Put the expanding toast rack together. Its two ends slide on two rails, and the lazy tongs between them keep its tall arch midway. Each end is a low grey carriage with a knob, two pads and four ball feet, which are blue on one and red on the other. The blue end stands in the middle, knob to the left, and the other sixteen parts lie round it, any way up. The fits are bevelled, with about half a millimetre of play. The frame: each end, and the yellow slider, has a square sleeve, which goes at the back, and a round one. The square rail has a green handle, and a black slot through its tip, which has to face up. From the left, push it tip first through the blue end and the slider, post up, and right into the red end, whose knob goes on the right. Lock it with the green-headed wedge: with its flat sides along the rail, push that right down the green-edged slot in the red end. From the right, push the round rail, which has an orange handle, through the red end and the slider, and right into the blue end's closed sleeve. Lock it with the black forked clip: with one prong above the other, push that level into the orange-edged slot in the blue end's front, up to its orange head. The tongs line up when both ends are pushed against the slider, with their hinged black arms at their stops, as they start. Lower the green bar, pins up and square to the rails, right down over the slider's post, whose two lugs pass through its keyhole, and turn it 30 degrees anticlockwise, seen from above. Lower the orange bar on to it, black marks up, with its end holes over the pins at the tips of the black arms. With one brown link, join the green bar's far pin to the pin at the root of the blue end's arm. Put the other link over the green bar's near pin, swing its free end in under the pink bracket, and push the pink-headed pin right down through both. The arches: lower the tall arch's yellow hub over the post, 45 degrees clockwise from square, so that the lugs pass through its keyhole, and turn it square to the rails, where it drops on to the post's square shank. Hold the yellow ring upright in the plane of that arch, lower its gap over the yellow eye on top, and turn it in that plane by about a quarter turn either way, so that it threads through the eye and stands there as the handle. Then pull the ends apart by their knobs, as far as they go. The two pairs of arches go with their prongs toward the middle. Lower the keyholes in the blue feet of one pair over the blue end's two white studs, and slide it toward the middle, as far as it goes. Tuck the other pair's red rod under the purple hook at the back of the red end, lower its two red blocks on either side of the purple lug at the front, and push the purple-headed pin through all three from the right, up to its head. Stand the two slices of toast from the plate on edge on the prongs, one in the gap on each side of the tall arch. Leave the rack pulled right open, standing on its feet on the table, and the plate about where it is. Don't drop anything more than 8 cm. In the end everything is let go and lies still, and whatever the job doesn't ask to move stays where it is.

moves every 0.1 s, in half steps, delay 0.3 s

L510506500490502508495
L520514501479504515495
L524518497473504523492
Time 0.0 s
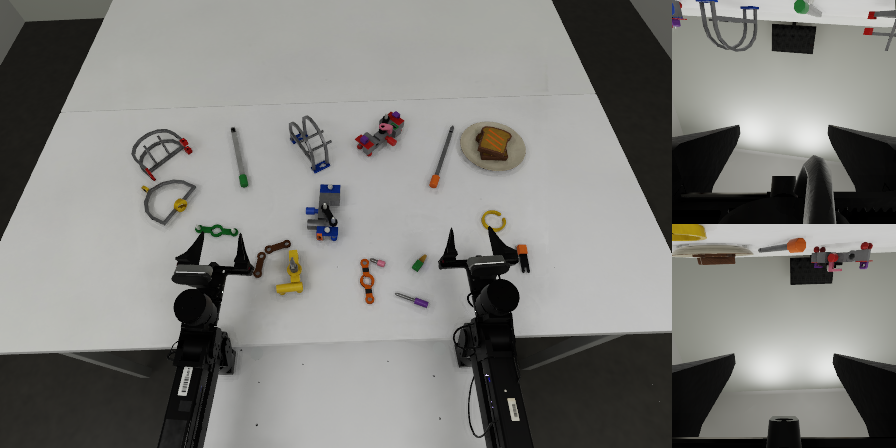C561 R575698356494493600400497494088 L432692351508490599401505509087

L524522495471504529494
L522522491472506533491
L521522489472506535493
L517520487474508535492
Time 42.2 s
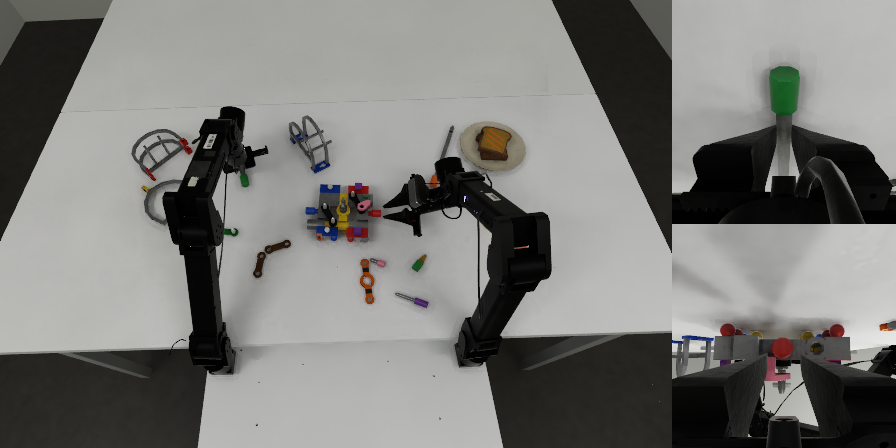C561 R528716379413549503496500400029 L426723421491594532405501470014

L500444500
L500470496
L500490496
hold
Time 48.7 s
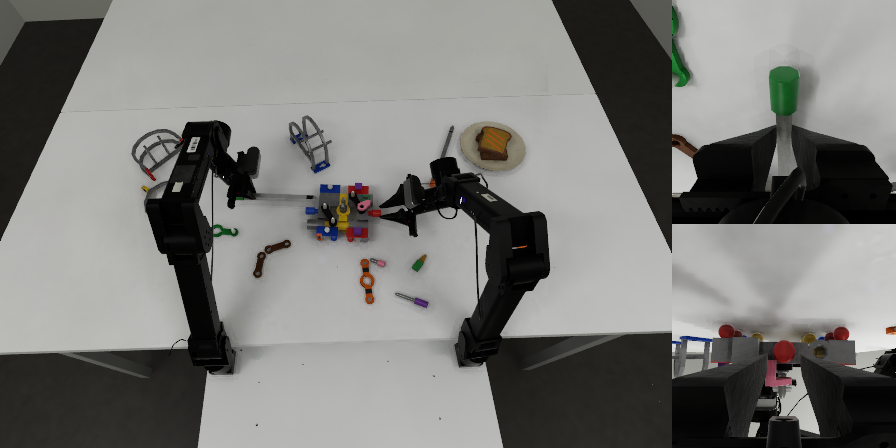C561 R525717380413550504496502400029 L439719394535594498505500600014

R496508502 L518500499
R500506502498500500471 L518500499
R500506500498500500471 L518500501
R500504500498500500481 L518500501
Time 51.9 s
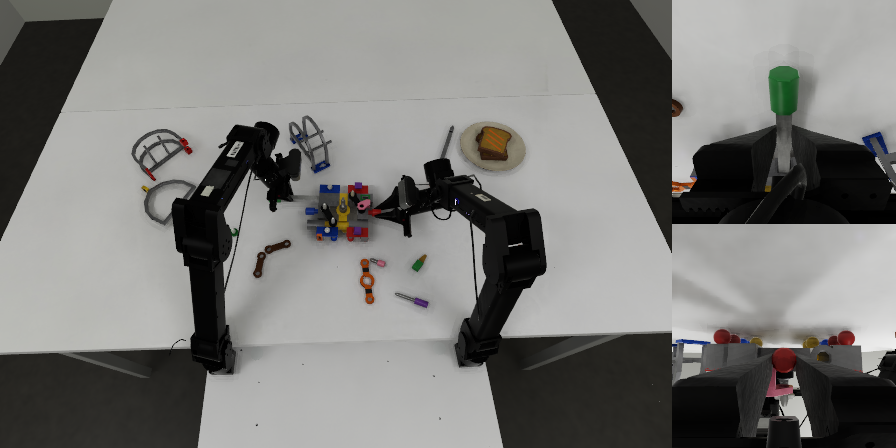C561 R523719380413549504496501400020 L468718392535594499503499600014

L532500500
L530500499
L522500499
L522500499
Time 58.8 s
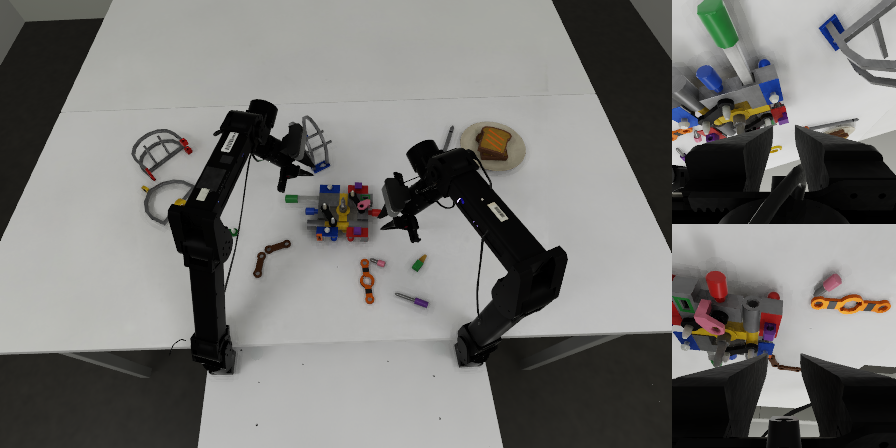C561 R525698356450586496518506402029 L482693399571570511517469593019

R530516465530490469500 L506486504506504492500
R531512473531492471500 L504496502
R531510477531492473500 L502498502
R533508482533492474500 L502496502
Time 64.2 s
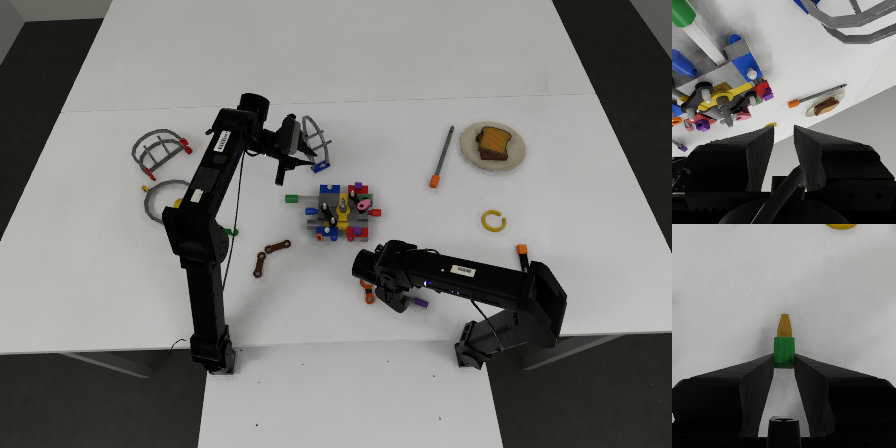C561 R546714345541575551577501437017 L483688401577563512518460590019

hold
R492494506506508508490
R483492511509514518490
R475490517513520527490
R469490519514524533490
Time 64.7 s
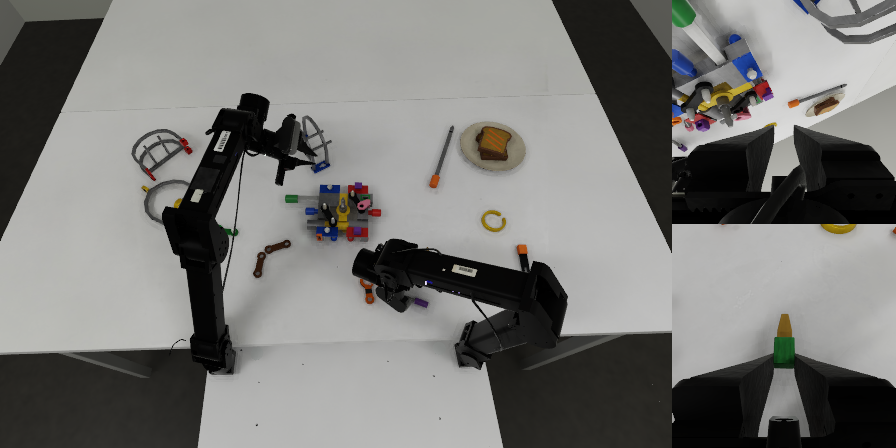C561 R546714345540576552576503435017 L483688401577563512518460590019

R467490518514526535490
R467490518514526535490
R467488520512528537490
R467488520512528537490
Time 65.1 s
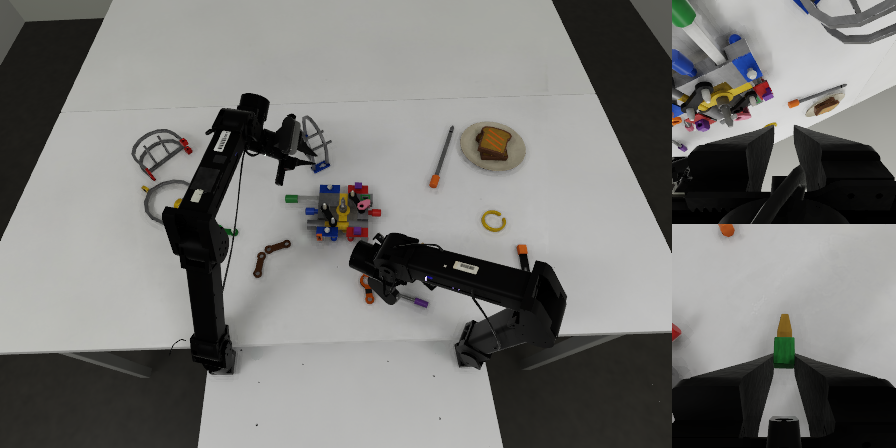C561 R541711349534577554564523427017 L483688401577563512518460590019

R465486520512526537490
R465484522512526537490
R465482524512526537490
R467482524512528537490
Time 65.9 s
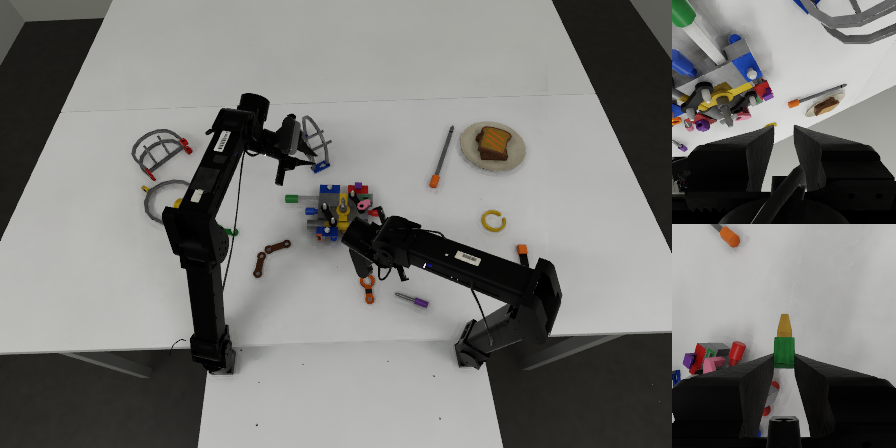C561 R531704356519580557523553418017 L483688401577563512518460590019

R467476526510526541490
R467474526510526541490
R467472528510526541490
R467470528510526541490
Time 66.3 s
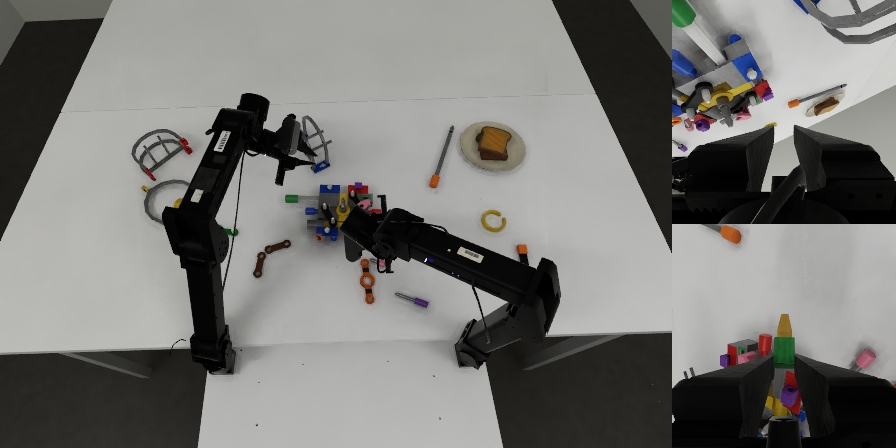C561 R526700361511579560498561421017 L483688401577563512518460590019

R467468528510526541490
R467468528510524543490
R468470531508524542490
R468470531508524542490
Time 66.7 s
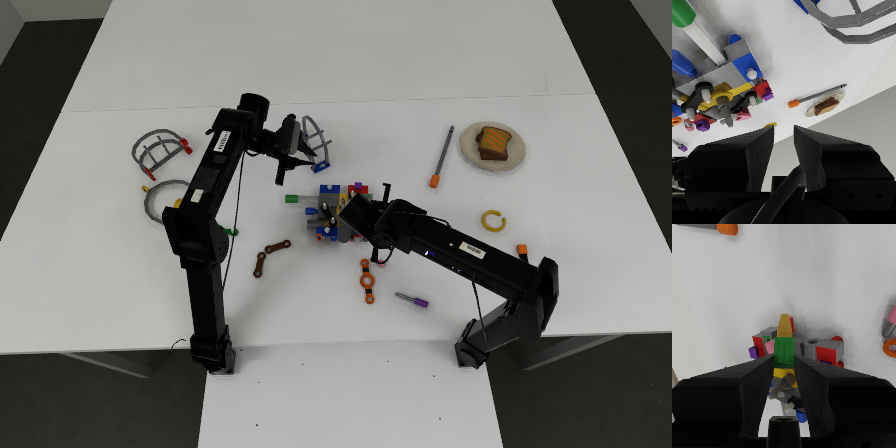C561 R521694366503577564472562427017 L483688401577563512518460590019

R466478532510524543490
R464486532510522543490
R464494536510522545490
R464500536508522544490
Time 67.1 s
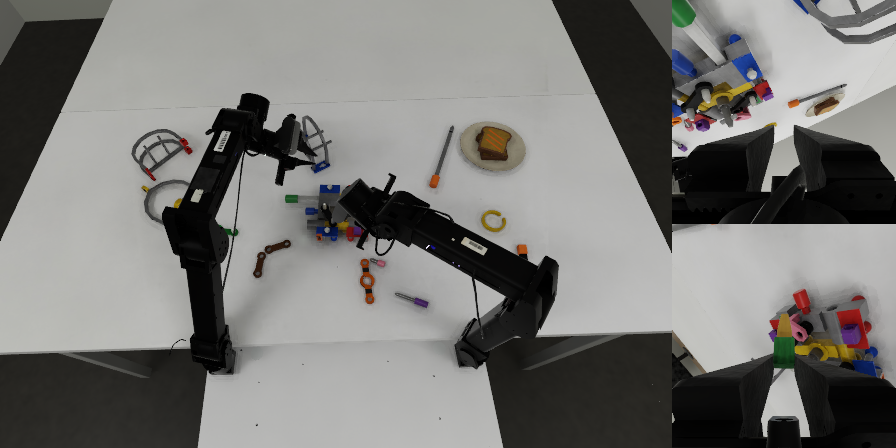C561 R517690371495573568448556436017 L483688401577563512518460590019

R464504538508522544490
R464504538508522544490
R466504538508522544490
R468502537508520546490
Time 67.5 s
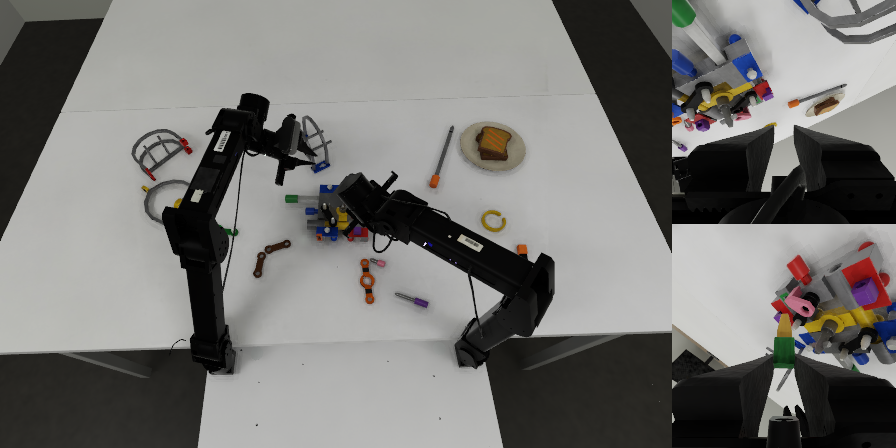C561 R512691376489569571430546445017 L483688401577563512518460590019

R470500537508520546490
R470498537510518547490
R472498537510518547490
R474498535508518546490
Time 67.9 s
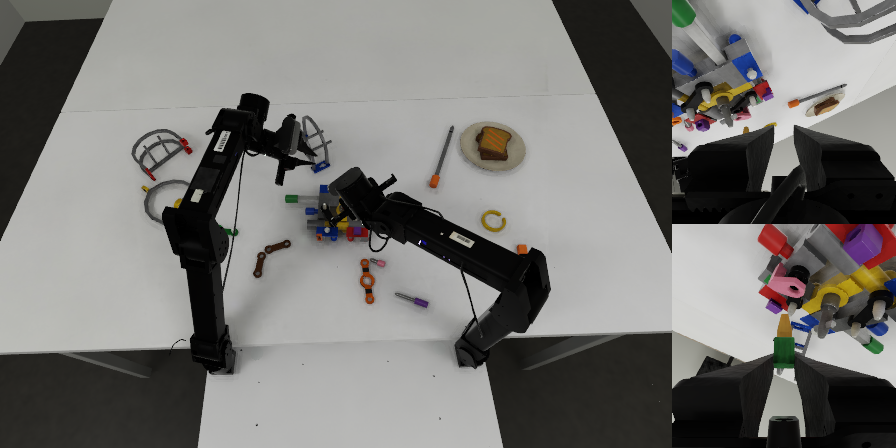C561 R508693382482563575415528456017 L483688401577563512518460590019

R476496535508518546490
R478494533508516546490
R480492533508514548490
R482490531508514548490
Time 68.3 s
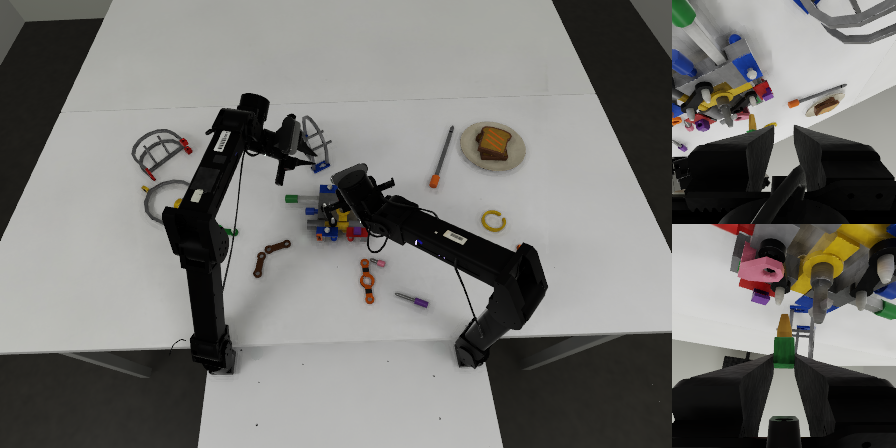C561 R505695387477555580406507468017 L483688401577563512518460590019

R485490529508514548490
R485490527508514546490
R489488527508512546490
R491486526508510548490
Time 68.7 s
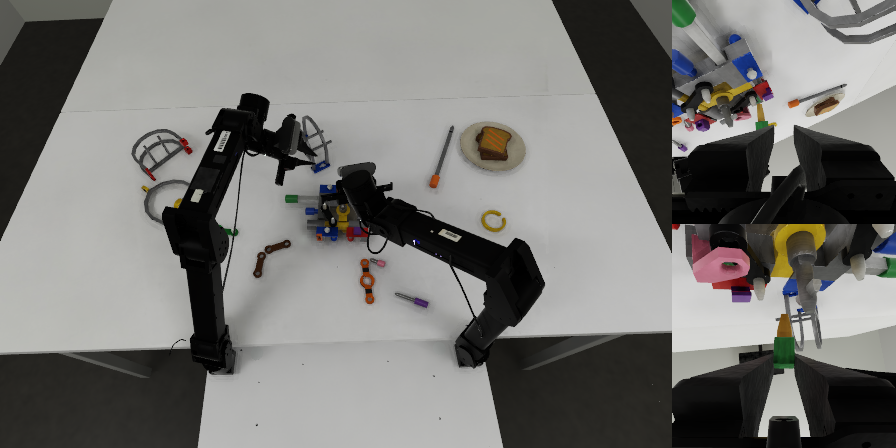C561 R503696392471546584404482477017 L483688401577563512518460590019

R493484524508510546490 L516508503
R493484520508508540490 L530512505502500498500
R495486516506506534490 L534516506504500498500
R495488512505504526490 L526516505
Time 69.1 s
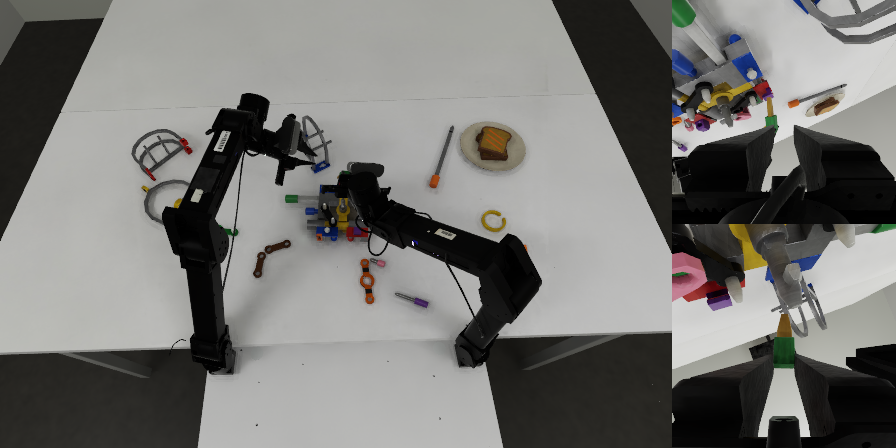C561 R502695397468536588410459484017 L484688401577562513518459589019

R496488508505502520490 L518510507
R496490506505500516490 L514506507
R498492506503500514490 L512508505
R498492506503502512490 L510512504
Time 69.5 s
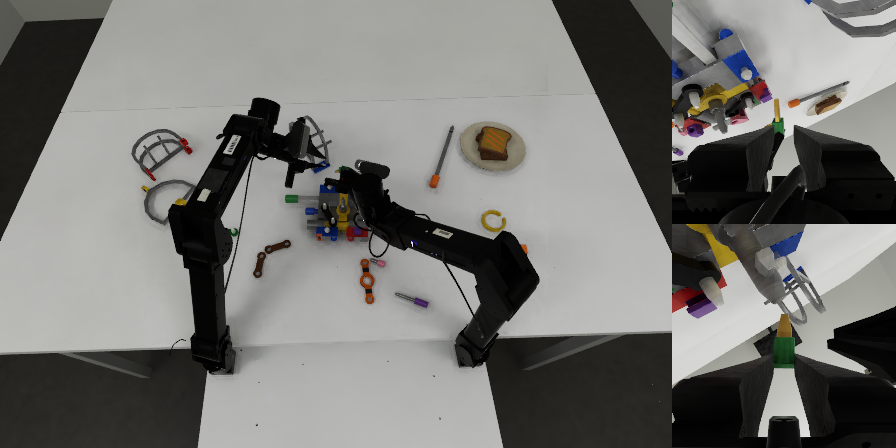C561 R502694398466528589418445486017 L490692401578561513519458589019

R496492506503502512490 L512514505
R498494506503502512490 L512512505
R498494504504500510490 L506510504
R498494504504500506490 L502506504
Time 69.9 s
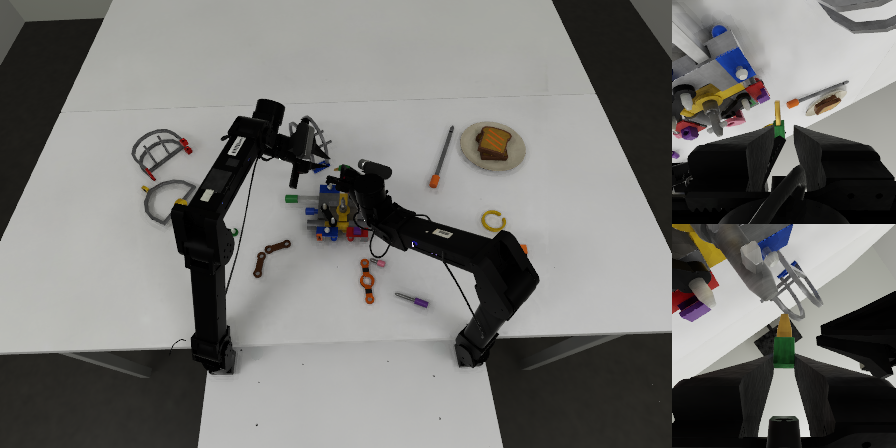C561 R502694399465526590421440487017 L492693402578561513519457588019

R496494502 L500504504
R496494502 L498504502
R496494502
R498496502
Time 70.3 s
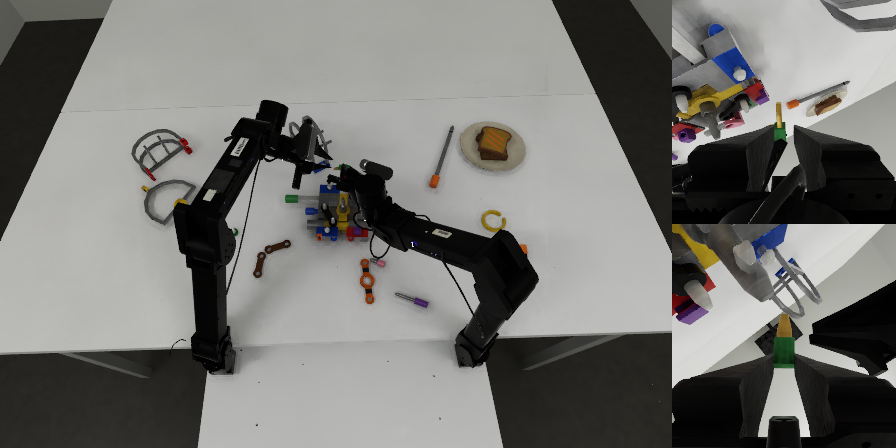C561 R502694399465525590422438487017 L492694402578561513519457589019

hold
hold
hold
hold
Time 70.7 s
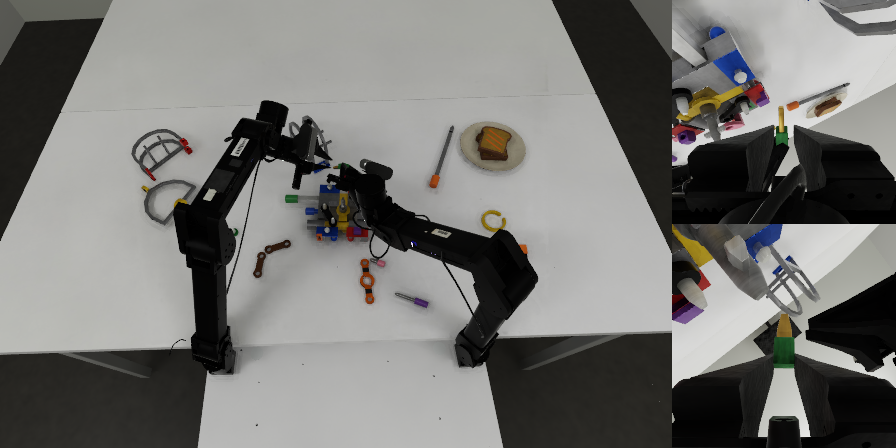C561 R502693400464524590423437486017 L492694402578561513518458589019

hold
L508506500
L514514501
L514516503
L512512505
L510514504
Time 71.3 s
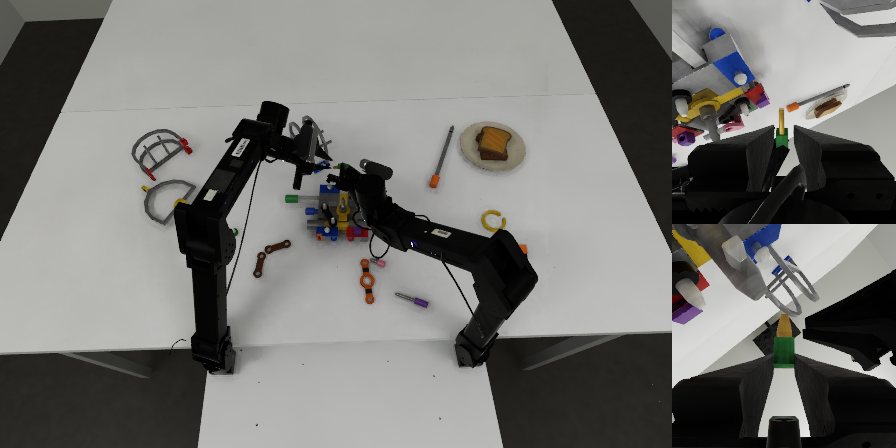C561 R502693400464523590423437486017 L493695402578562513518458589019

L510516502
L510516504
L512514505
L510512504
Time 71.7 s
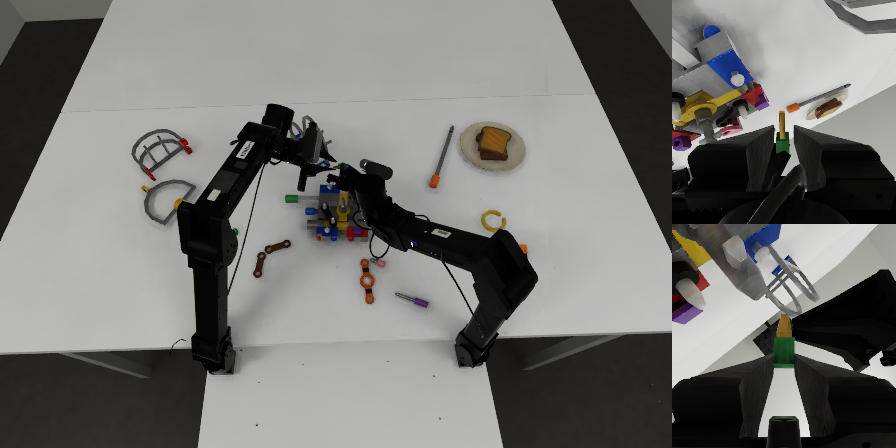C561 R502693400464523590423437486017 L496697402578561514518457588019

L504508502
L500508502
L500506502498498500481
L500506502498498500481
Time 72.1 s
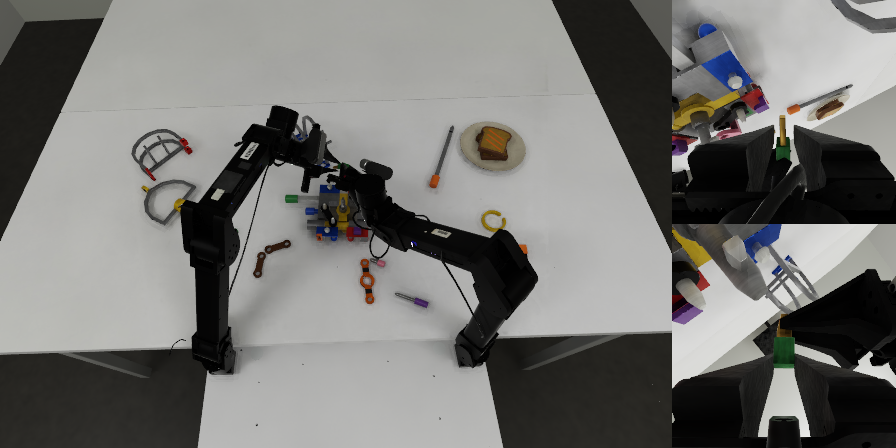C561 R502693400464523590423437486017 L497698403578561514518457588019

L500504502500500500494
L500502502500500500495
L500502502500500500495
L500502502500500500495
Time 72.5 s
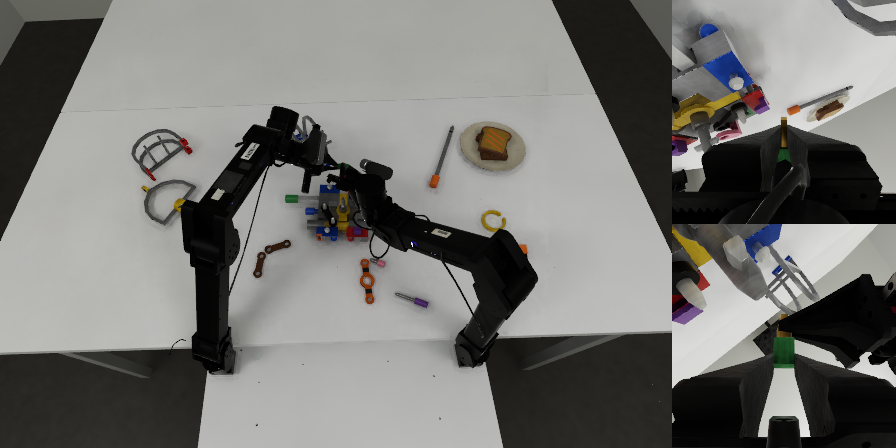C561 R502693400464524590423437486017 L497699403578561513518458589005

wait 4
R500498500500500500514
R500498500500500500513
R500500500500500500510
R500500500
hold
hold
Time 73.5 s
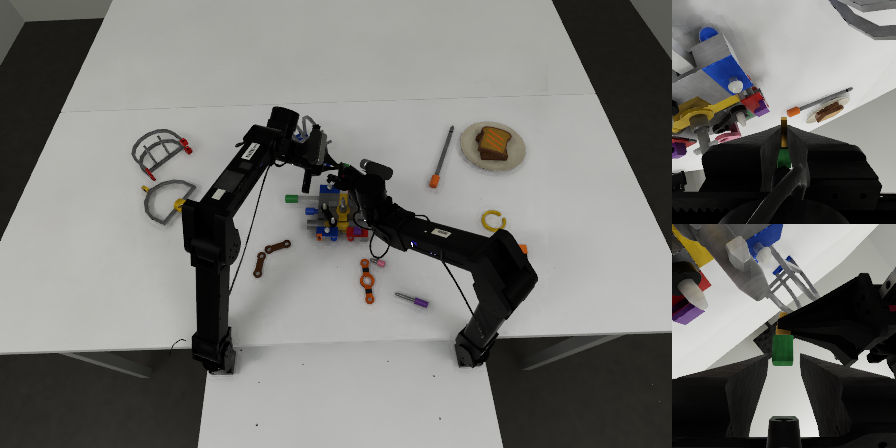C561 R502694400464524590423437486029 L497699403577562514518458589005

R507496484
R512492469
R518492461
R516494459
R520494449
R525492441
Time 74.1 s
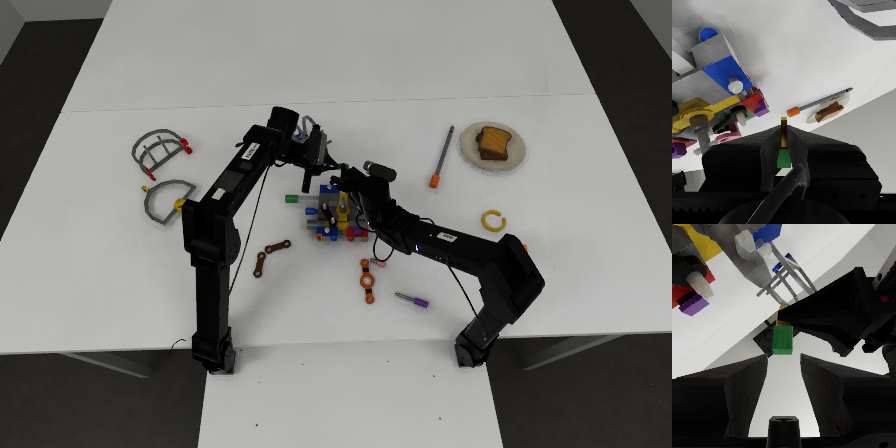C561 R505691394464523591424437486029 L497699403577562514518458589005

R527494445498494492500
R528502451497486484500
R520512469497476476500
R511518486497470472500
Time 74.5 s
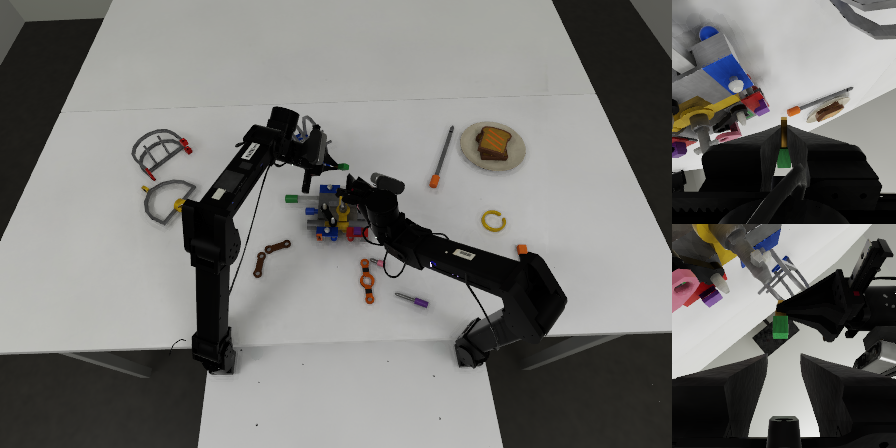C561 R509688384462523589423438483029 L497699403578562513518458589005

R510522492497466472500
R508520490499464472500
R509514484501462474500
R509512482501462476500
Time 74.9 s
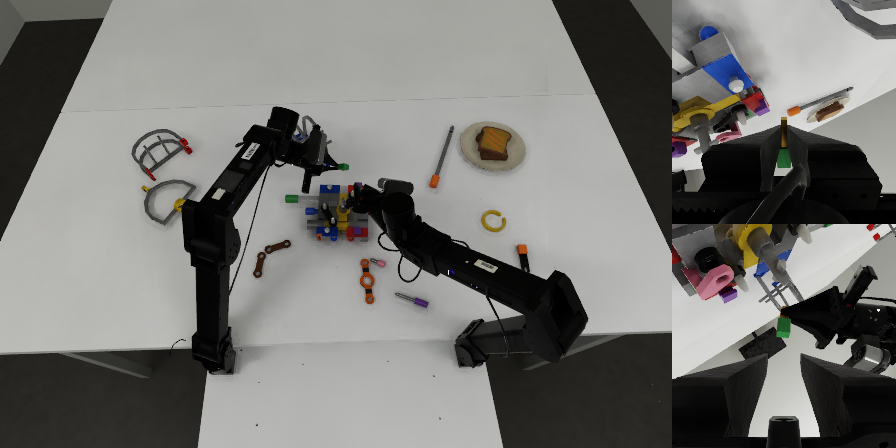C561 R511690381452530582419448472029 L497699403578562513518458589006

R511506479503460480500
R513504475505460482500
R513504473507460484500
R513504471507458484500
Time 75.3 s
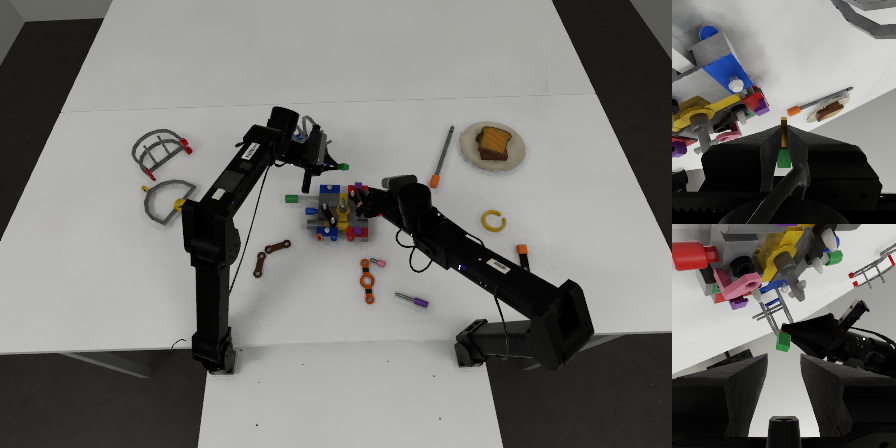C561 R515692378437538568422460451029 L497699403578562513518458589006

R515508475505458482500
R515512481503460478500
R517520487501462476500 L517500489492496494495
R517526489501464474500 L533502478485492487495
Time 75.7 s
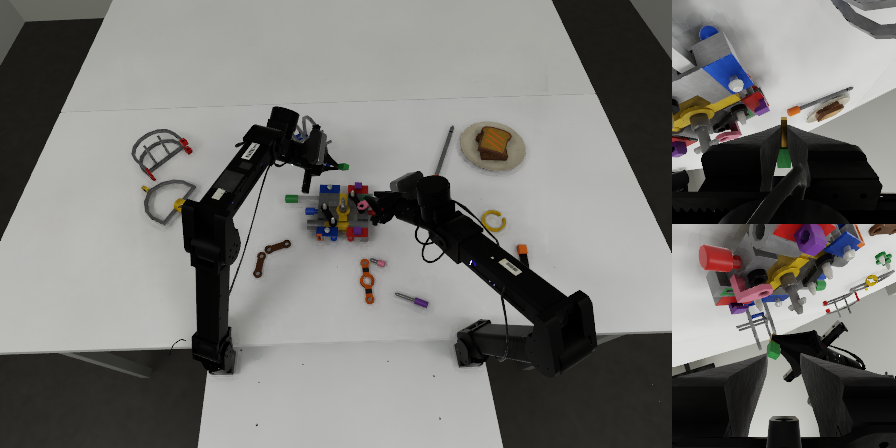C561 R519692375427543553433470432029 L497699403578562513518458589006

R519526489499464476500 L550502466477490483495
R519524489497462476500 L554502463473490481495
R523520487497460480500 L552500458471490481495
R525516485497458484500 L550500458469490480495
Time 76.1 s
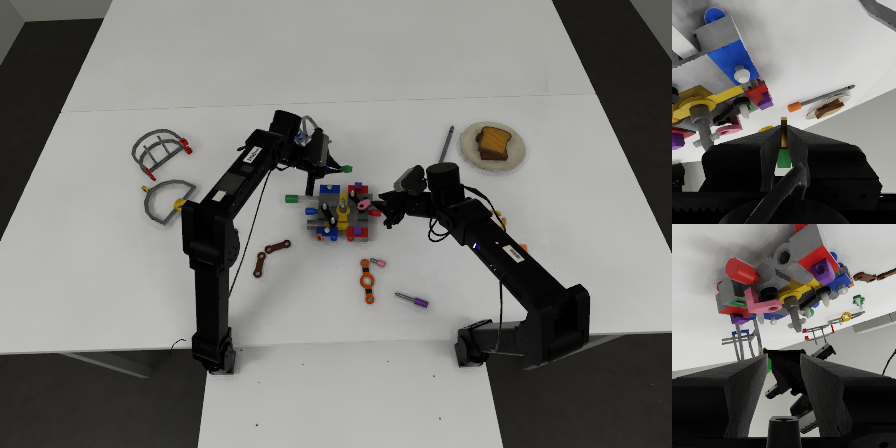C561 R523696375425555536445479419029 L503700398581557511511467594005

R527508481494456492500 L546500454469492482495
R527500479494454498500 L544500452469492482495
R527486477496456508500 L540498450469494484495
R527478477497458514500 L538498452471494485495
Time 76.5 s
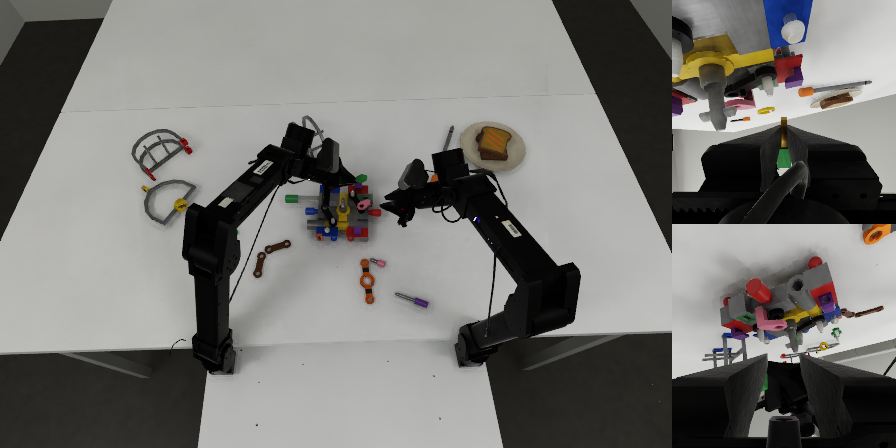C561 R528697374424563516465481408029 L512701389587549504503485599006

R515484481497472512500 L523498471481496489495
R513480485497478516500 L519498475482496491495
R514470491499480520500 L517500471482498493495
R514470491499482520500 L520500467482500493495
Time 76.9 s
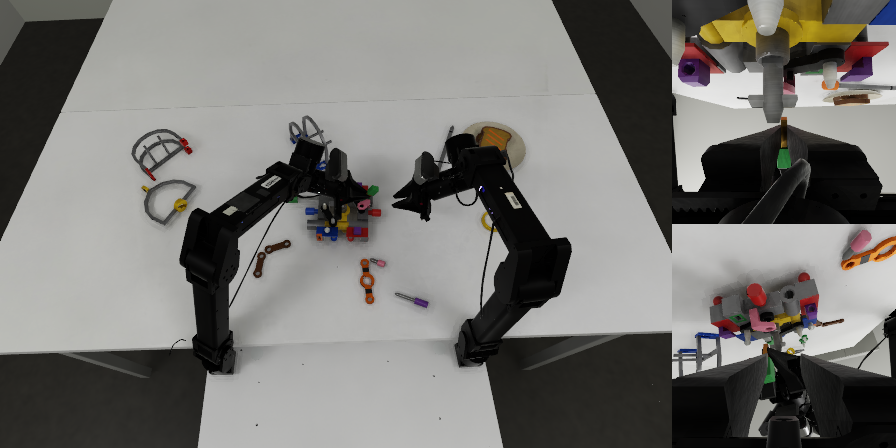C561 R533695373419559500485479403029 L518701380591542499500502600006

R509478488497488516500 L515500479488498495495
R494488490497492512500 L511500485492498496495
R484496491496494510500 L509500486492498496495
R482500493496496508500 L509500484492500496495
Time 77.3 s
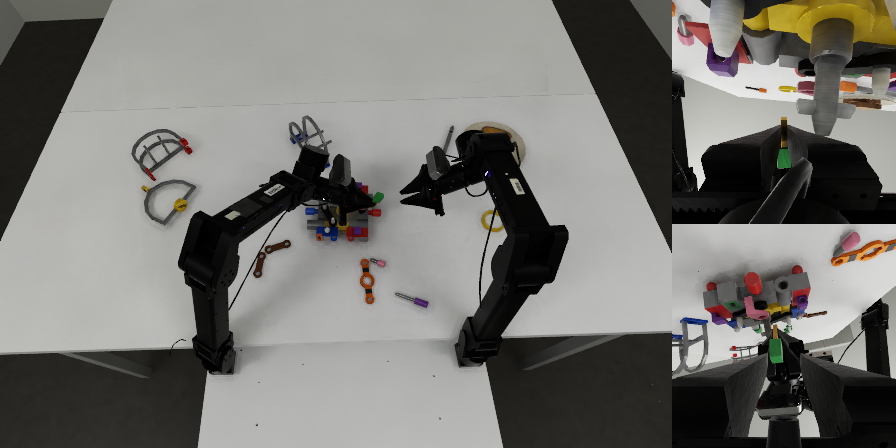C561 R536691374414551494496480402029 L520701375592539495500512599006

R482500495498498508500 L509498486494500498495
R482500495498498508500 L509498486494500498495
R482498495496498508500 L509500486494498498495
R486496495496498508500 L507502488494498498495
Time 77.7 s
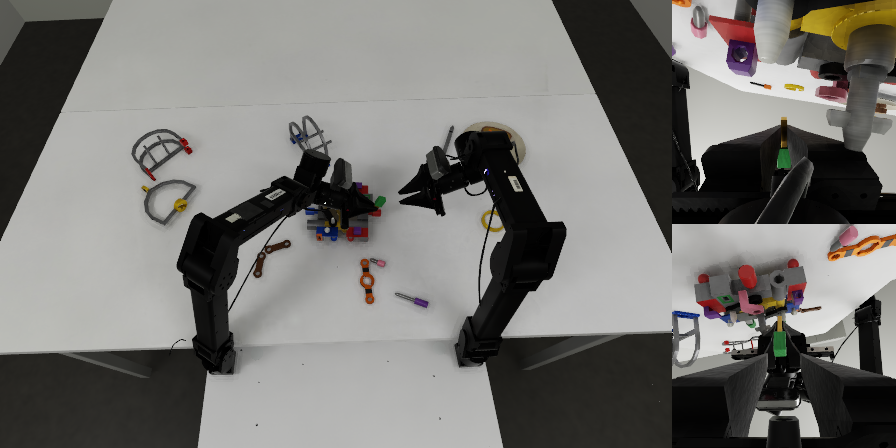C561 R534691374413549492498481402029 L521701372593537493500517599006

R490498496496500506500 L504500496
R494498496494500504500
R496498494494500504500
R496498494494500504500
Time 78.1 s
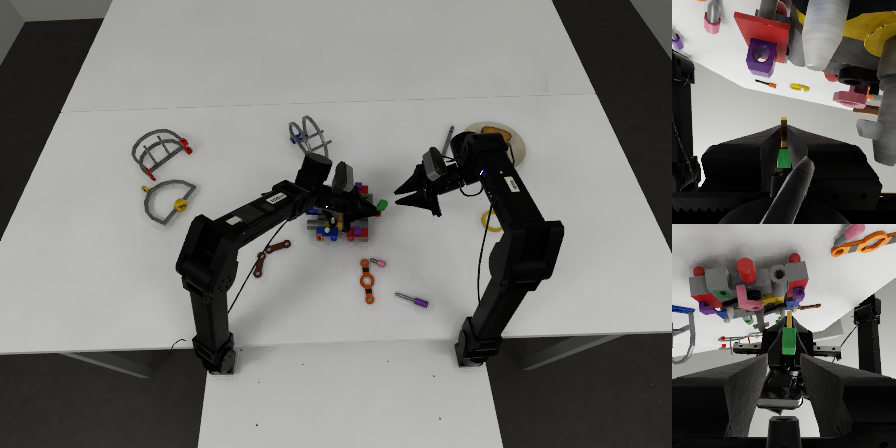C561 R532691374412547491500482402029 L522701370593536492500521598006

R496498494494500504500
R498498496
R498500496
hold
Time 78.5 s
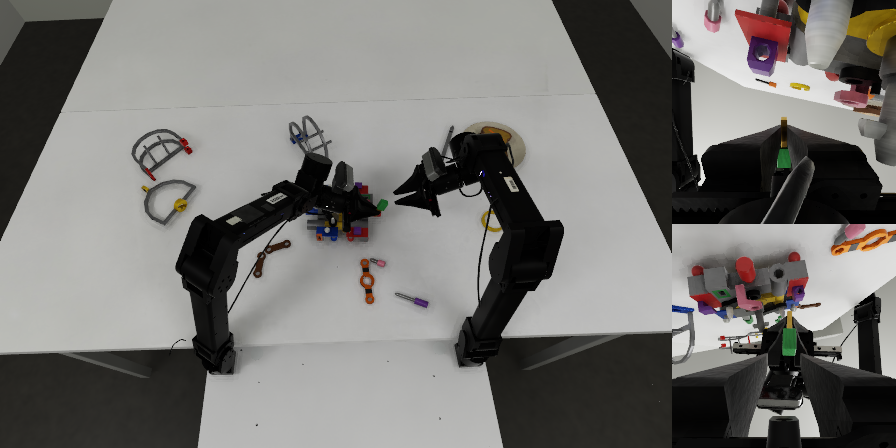C561 R532691373412546491500481402029 L522701370593535492500521598006

hold
hold
hold
R490506498
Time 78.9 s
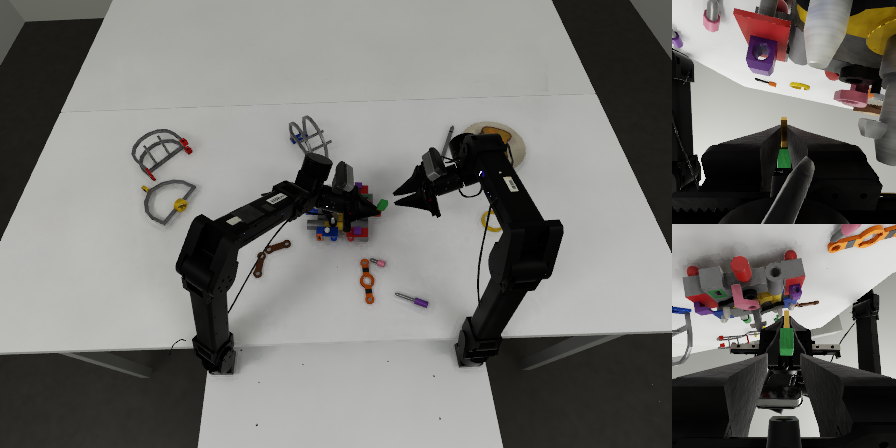C561 R532691373412546490500480402029 L522701370593535492500521598006

R480510497
R478508499
R482504501
R486504501
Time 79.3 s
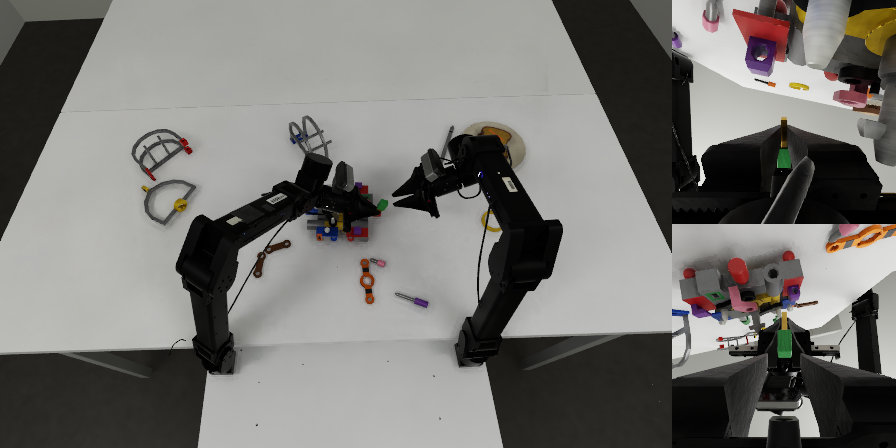C561 R530692372412545489501477403029 L522701370593535493500521598006

R488504501
R488504501
R486504501
R488504501
